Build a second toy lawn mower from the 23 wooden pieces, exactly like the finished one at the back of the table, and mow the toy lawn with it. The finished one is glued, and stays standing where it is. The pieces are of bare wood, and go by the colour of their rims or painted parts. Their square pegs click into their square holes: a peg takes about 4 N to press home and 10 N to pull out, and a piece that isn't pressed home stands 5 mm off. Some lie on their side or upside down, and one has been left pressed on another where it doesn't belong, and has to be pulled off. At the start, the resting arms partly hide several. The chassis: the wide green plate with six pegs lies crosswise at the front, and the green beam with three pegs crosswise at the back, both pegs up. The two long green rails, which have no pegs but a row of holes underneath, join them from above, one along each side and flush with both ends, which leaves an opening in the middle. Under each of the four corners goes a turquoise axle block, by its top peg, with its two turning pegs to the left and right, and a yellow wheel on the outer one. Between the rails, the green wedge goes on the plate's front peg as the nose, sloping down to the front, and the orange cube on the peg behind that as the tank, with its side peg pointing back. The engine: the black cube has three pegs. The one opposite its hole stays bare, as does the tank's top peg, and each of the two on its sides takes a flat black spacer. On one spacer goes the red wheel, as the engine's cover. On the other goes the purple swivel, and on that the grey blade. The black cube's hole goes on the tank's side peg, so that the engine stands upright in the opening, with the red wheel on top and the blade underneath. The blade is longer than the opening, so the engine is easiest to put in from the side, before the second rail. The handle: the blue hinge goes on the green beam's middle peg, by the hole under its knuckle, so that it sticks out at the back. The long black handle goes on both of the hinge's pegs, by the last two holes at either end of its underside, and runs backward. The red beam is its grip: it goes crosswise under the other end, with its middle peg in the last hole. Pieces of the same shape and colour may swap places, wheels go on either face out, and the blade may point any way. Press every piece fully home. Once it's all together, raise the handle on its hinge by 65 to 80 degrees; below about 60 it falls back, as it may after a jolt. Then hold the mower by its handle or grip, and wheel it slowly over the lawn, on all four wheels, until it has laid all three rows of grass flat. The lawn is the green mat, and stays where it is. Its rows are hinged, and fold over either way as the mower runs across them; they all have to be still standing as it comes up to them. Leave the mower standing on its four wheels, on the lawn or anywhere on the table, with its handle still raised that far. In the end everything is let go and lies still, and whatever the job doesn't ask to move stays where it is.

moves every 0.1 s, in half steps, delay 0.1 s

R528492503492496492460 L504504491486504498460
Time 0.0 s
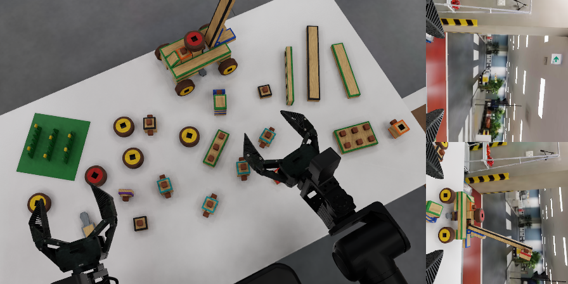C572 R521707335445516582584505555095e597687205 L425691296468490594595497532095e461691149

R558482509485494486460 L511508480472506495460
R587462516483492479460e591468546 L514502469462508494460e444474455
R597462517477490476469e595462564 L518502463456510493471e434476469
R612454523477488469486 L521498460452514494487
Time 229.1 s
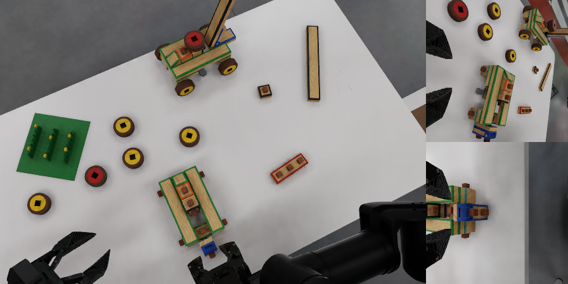C572 R494726265477587544410499456045e590681262 L439721267557558559571501430044e412663147

R493550527
R497538520
R498524514
R500514508
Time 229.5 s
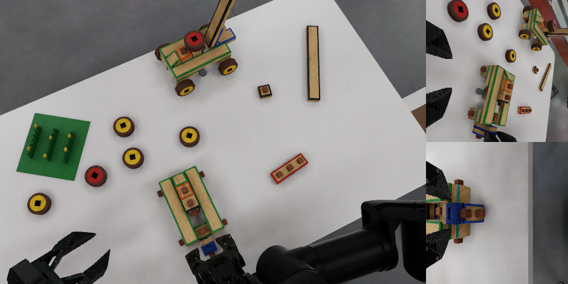C572 R493734269478587544410499457045e590681262 L439721267557558559571501430044e412663147

R500508506
R500504502502498500460
R500502502502498500460
R502502500500500500463
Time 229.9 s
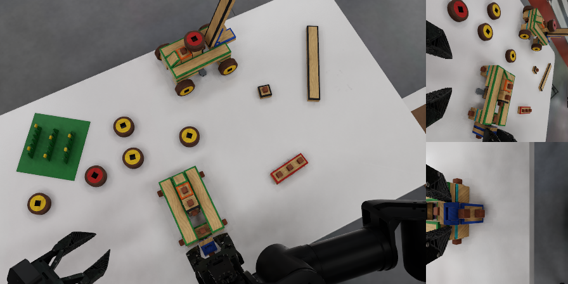C572 R493735269477587545410499456031e590681262 L439721267557558559571501430044e412663147

R502502500500500500470
R502502500500500500470
R502502500500500500470
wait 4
R500464500494504500490 L512486493505516512500
R499428498487508501490 L524474488513534522500
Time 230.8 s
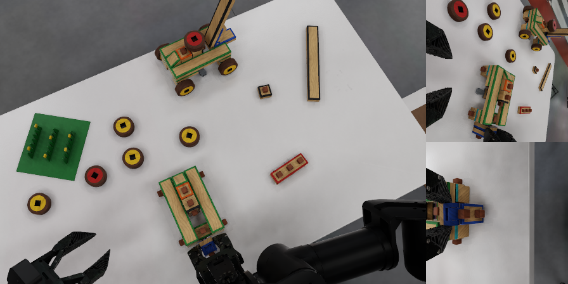C572 R494734269479588543410500457031e589680264 L440720267557559557569504427044e411662147

R479394495467522508490 L531466485521548532500
R467382485448536511490 L529468483525554539500
R456398487438544515490 L534470482526560542500
R455422489439544513490 L534472482526564544500
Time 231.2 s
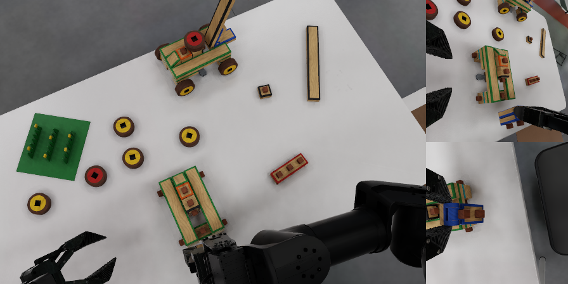C572 R490714265481597515403484481031e584677270 L446714263561566545532531411044e407657150

R457464481433546512490e482492512 L533476484528564544500
R457488481431546511490e498500501 L533476484528564544500
R467522485436544508490 L534480482528564544500
R469546484436544508490 L533480486528564544500
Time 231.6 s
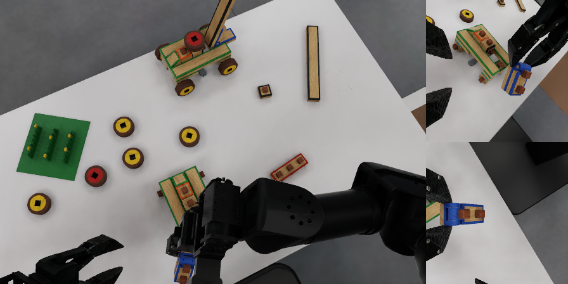C572 R482712261472593475405477522031e582676271 L453710259555578531477550417044e404656156

R474564479443536506490e520524464 L535484486528564544500
R477572486453530505490e516518469 L536484487530564545500
R491546496477516500490 L536486487530564543500
R499516496492506500490 L537488485528564542500
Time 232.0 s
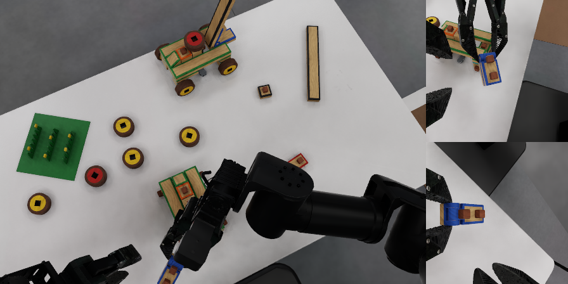C572 R479725258462580454413486547031e585680266 L459708256541588526429548449044e403658164

R495494497 L535492486528564544500
R497496497 L536494487528566544500
R497496497 L538496487528566544500
R497496497 L539500485528566544500
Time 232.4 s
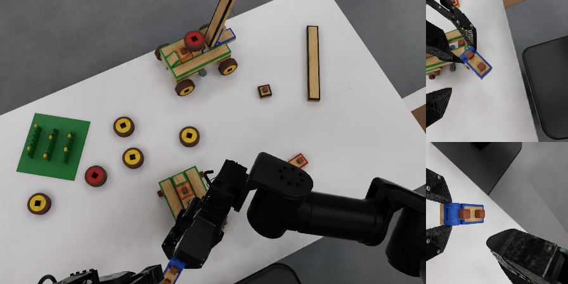C572 R478725258462580454413486548031e585680265 L466707252523593528403525496044e404661174

R496496499 L537504485528562542500
Re501494511 L535508484527560540500
Re501492511 L535510484521552532500
L533512486517544529500
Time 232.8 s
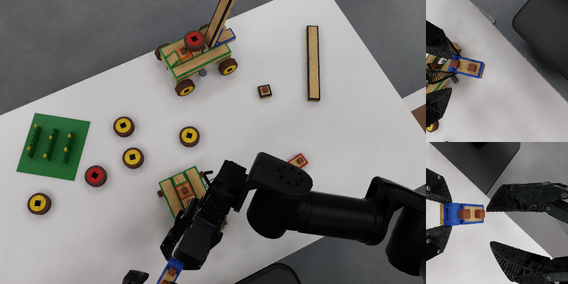C572 R478724257461580454413485547031e585680265 L473709249511592538408495538044e406664184

L518508492510524517500e497488528
L510502494503510503500e489482512
L493498502
L496500501
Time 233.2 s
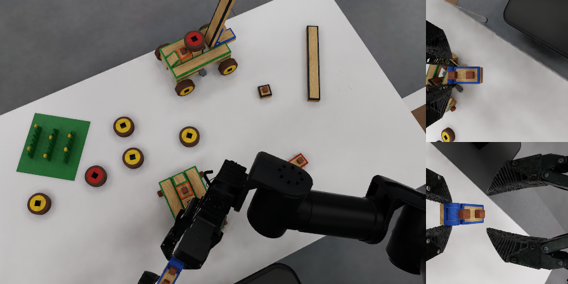C572 R478724258461580454413486547031e586680266 L476710248509590542413487548044e407663188

hold
hold
L498512508500498502500
L498524516499496504500
L503540519
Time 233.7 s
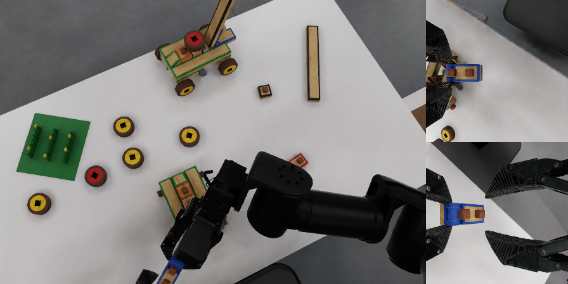C572 R478724258461580454413485548031e586679266 L475712250507591542413485547044e407664188

L506548518e506506508
L505540512e500498506
L500524508
L499514506
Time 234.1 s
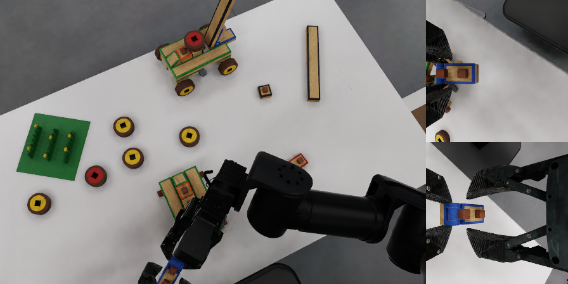C572 R478724258461580454413485548031e586679266 L475719253507591542413485546044e408665189

L501508502
L504504499498502500460
L504502499498502500460
L502500500500500500464
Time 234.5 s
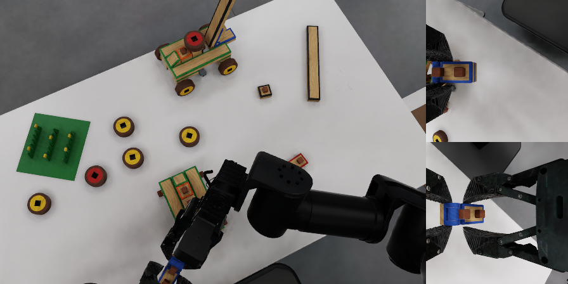C572 R478724258461580454413485548031e586679266 L476720253507591541413486547031e409666189

L500500502500500500470
L500500500500500500470
L502500500500500500470
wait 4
R500500498500500500517
R500500500500500500517
R500498500500500500516
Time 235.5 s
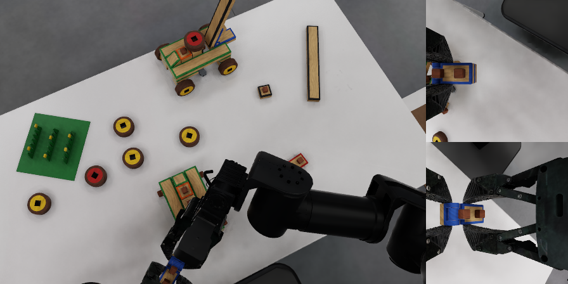C572 R478724258461580454413485548039e586679266 L476720253507591541413486547031e409666190

R502500500500500500508
R506486508
R514472518
R525446538
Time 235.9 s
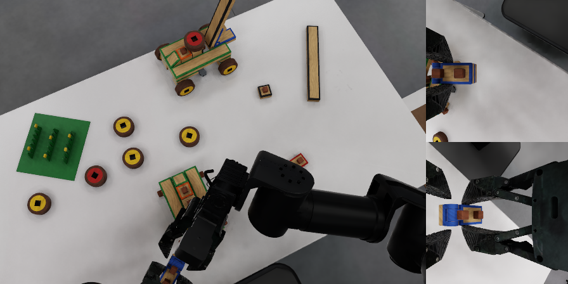C572 R479721258462579453413486547047e587678267 L476720253507591541413486547031e409666190

R535426550
R521448538e519472530
R508482518e510482517
R503500503
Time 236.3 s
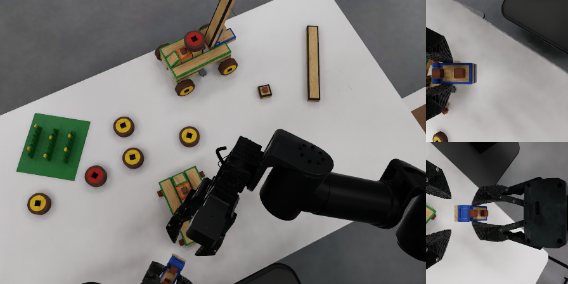C572 R484712264461580453413485547047e590675271 L476720253507591541413486547031e409666190

hold
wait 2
R524504521498512501500 L507466512495486497490
R546510539493524504500 L515434522489474495490
R572518558488538505500 L528414544481454495490
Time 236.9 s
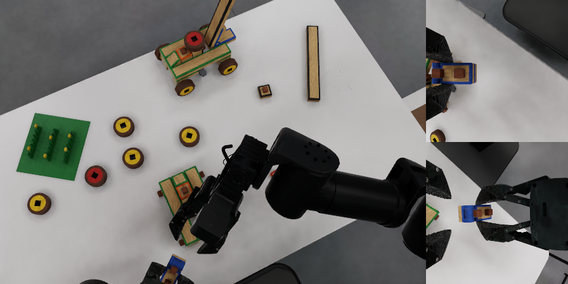C572 R487712268456578455417485554047e597673268 L477714255505593537408490539031e410663197

R583520565486544507500 L538412553473440493490e522450617
R595522572483552508500 L548448564470432490490e531448613
R600524575481556510500 L544482571469426492490
R608528577482556508500 L543544559467430492490
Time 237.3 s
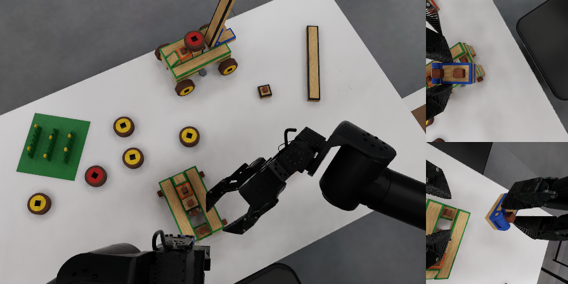C572 R503715281436568465443487581047e615669257 L486703266499599516400500491031e416658215

R608528579482556508500 L541584550471436493490e550510546
R600526575483552508500 L527604525477456494490e529506524
R596526570484550506500 L509594513488476499490
R582522558486540505500 L500556502494490500490
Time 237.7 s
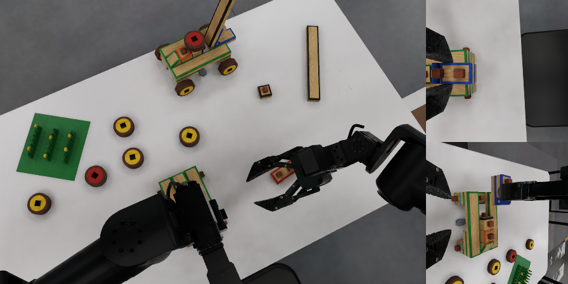C572 R522719297422560484477495597047e628664245 L491720274500600501409500459031e423658223

R568518548488532505500 L503520495e494480509
R538510528493518504500 L504502499e491474512
R516506510498508501500 L495498503
Re506492501
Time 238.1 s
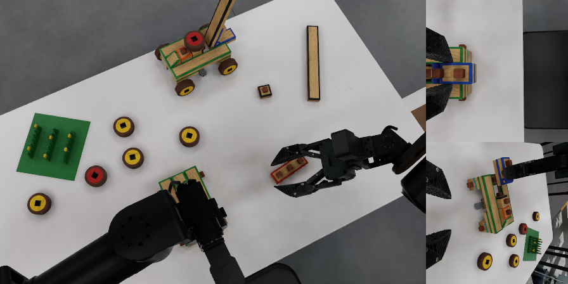C572 R530721303419558493491500600047e630663238 L491723273500600499409500458031e423657224

Re505492503
hold
hold
hold
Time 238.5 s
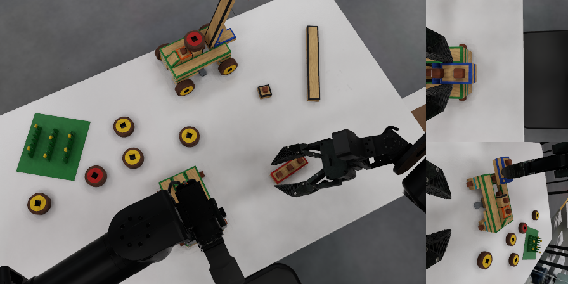C572 R531721303419558493491500600047e630662239 L491723273500600499409500458031e422657223

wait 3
L502508499
L503518497502500499490
L501522496
L499520496e494482509
L500510498e495478511
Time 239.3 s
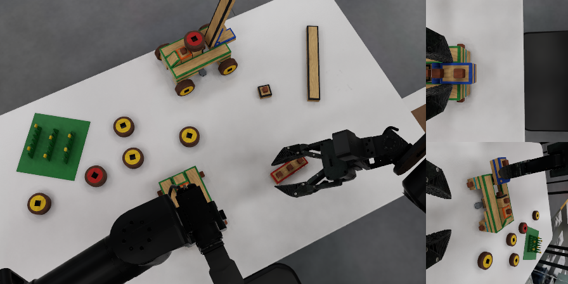C572 R531721303419558493491500600047e631662238 L493726273502600500409502458031e422657223

L493504502
hold
hold
hold
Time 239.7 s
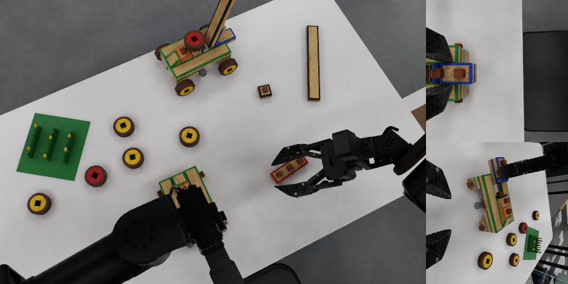C572 R531721303419558493491500600047e631662238 L492727273501600500409501458031e421654224

hold
L499502504
L499504504
L500504502e499482510
L502506500e499478512
L500506500
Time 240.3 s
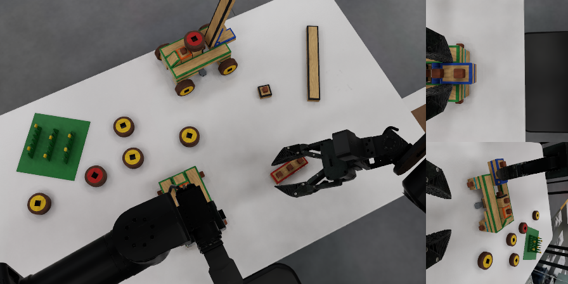C572 R531721303419558493491500600047e631662238 L492727274501600500409501458031e421653225

L500500500
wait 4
L503500495
L505502489
L503502488
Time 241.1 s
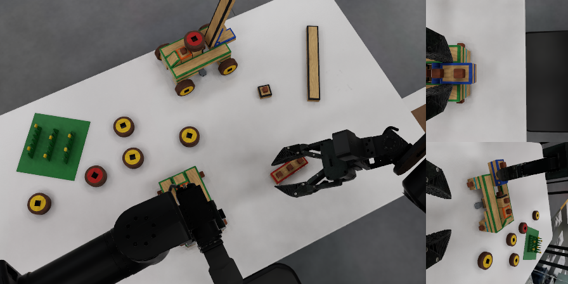C572 R531721303419558493491500600047e631662238 L492727273501600500409501458031e421652225

L501506490
L496508499
L495508503e497486505
L500506502e498484508
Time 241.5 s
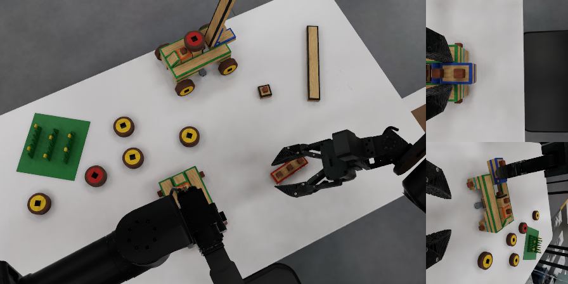C572 R531721303419558493491500600047e631662238 L492728272501600500409501458031e421652225

L501504504
L504506501
L505506495
L503504497
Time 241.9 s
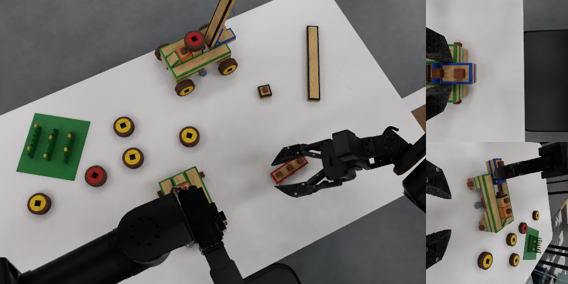C572 R531721303419558493491500600047e631662238 L492729273501600500409501458031e421650226

L500502498
hold
hold
hold
L500502498
L500500500
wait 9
L500504500
L499506498
L499508498
